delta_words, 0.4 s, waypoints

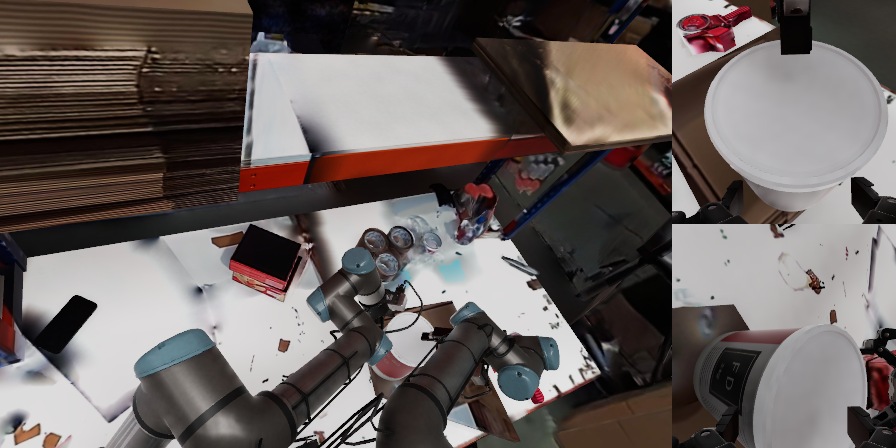R 527 981 347, -59 77 25, -71 -64 30, 88. L 417 1016 396, 53 82 -23, -40 0 -92, 88. Camera 1204, 21 79 58, 97 -25 0

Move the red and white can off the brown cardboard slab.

R left 3 down 6 away 1 tipaway 0 close 15 L right 2 down 5 near 1 tipaway 0
